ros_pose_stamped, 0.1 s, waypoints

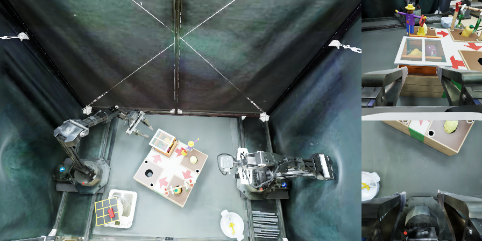R -2 -289 286, 1 22 -98, 100 0 1, 44. L 224 143 155, -43 -85 -31, -90 44 6, 44. Camera -220 -21 1244, 43 -1 -90, 3 -100 3
right_pose: {position: {x: -0.0023, y: -0.2890, z: 0.2855}, orientation: {x: -0.703, y: -0.702, z: -0.083, w: 0.075}}
right_gripper: {position: 0.0440}
left_pose: {position: {x: 0.2241, y: 0.1428, z: 0.1546}, orientation: {x: 0.444, y: -0.678, z: 0.291, w: 0.508}}
left_gripper: {position: 0.0440}

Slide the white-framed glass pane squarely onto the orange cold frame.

right_pose: {position: {x: -0.0020, y: -0.2893, z: 0.2856}, orientation: {x: -0.702, y: -0.703, z: -0.083, w: 0.073}}
right_gripper: {position: 0.0436}
left_pose: {position: {x: 0.2183, y: 0.1346, z: 0.1466}, orientation: {x: 0.434, y: -0.690, z: 0.304, w: 0.493}}
left_gripper: {position: 0.0447}
